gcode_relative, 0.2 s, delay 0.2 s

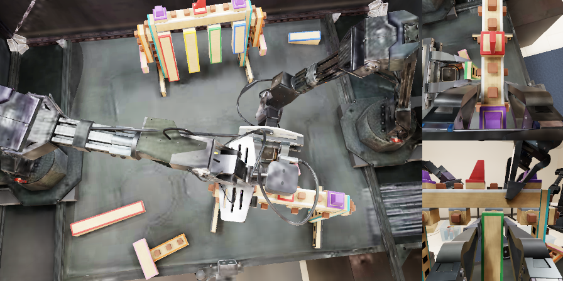R -121 -109 203, -93 25 25, 26 97 0, 31. L -164 -68 250, -13 -48 -87, -97 26 0, 31. Camera -273 25 910, 32 -2 -95, -11 -99 -1

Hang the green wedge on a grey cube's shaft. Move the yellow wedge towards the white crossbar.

T1 G91 G1 X-1.3 Y1.3 Z0.1 A0.0 B0.0 C0.0 S0.0
T2 G91 G1 X0.5 Y-0.2 Z0.2 A0.0 B0.0 C0.0 S0.0
